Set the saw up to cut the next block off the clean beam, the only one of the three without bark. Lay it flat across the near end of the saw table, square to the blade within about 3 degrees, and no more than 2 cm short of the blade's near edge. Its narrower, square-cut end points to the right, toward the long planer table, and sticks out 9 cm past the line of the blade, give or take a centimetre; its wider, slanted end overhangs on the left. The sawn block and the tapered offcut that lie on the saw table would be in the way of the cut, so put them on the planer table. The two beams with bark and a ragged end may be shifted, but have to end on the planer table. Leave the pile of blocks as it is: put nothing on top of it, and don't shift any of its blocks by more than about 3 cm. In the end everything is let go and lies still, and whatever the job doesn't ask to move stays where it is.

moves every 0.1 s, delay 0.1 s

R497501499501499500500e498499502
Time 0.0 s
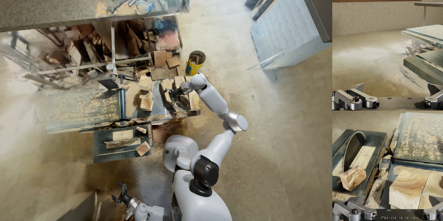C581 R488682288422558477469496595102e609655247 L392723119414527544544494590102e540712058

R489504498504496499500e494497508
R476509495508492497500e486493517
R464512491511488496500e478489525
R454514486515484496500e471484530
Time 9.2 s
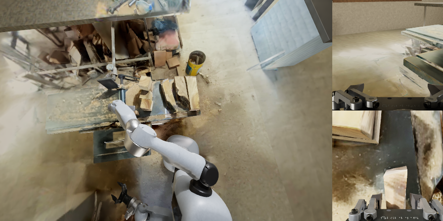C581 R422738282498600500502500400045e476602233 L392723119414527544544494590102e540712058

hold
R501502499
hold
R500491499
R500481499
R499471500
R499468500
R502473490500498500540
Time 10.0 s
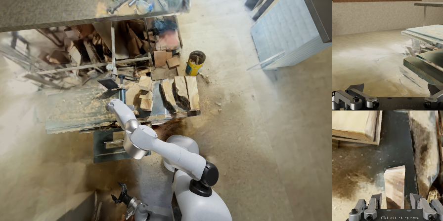C581 R422730282498600500502500400045e477598232 L392723119414527544544494590102e540712058

R505480480500496500540
R509492470500494500540e502477481
R511500466500493500527e502480482
R513504466500493499515
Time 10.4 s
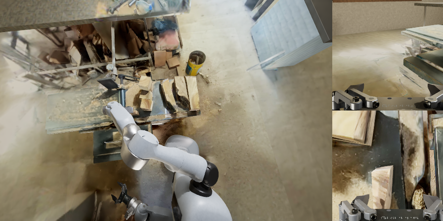C581 R423724274497600500508500400091e479589227 L392723119414527544544494590102e540712058

R511503465499493499506
R511503463499493500500
R510502465499493500500e510485498
R511501464499493499500e512486503
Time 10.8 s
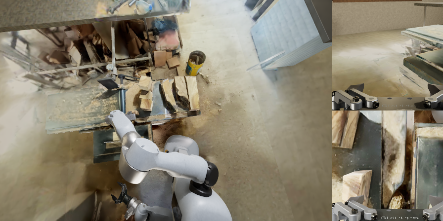C581 R428725260498600500519501402101e481582221 L392723119414527544544494590102e540712058

R510501462499493500500
R510501464499493500500
R511500464499492500500e510489501
R511499463500492500500e512489506
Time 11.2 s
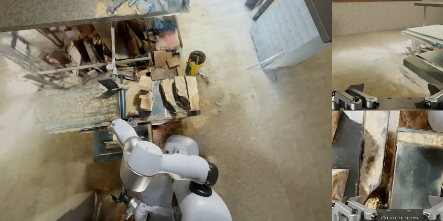C581 R431726248498600500528500404101e484578220 L392723119414527544544494590102e540712058

R510499463499493500500
R510499463499493499500
R511498464500492499500e508493502
R509498465499492500500e509494508
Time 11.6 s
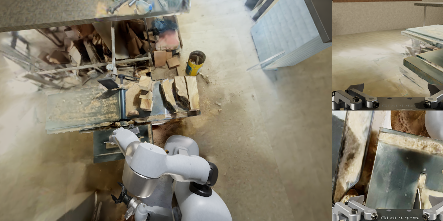C581 R435725233499600500539501408101e487574219 L392723119414527544544494590102e540712058

R510498463498493500500
R511498463500492500500
R510498464500492500500e505496502
R510499465499493500500e505499507
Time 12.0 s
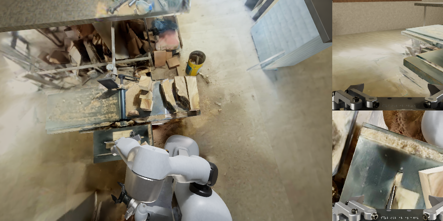C581 R438725221499600500547500412101e489572219 L392723119414527544544494590102e540712058

R510499463499493500500
R510498465499493500500
R509498470500494500500e501500502
R507499477500495500500e501503508
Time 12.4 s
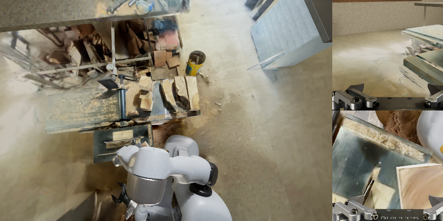C581 R441724208499600499555500416101e490571218 L392723119414527544544494590102e540712058

R506500477498496500500
R506500484499496500500
R505500487500497500500
R503499489e499503505
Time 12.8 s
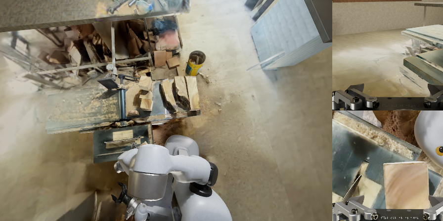C581 R443724201499600498559499419101e490571220 L392723119414527544544494590102e540712058

R501499490500498500500e500504508
R502500491
R502500493500498500500
R503500493
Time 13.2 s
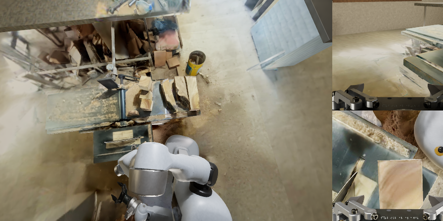C581 R443724198499600499560500420101e490572221 L392723119414527544544494590102e540712058

R503500492500498500500
R501500494e500503505
R500499496e500503506
R501500497
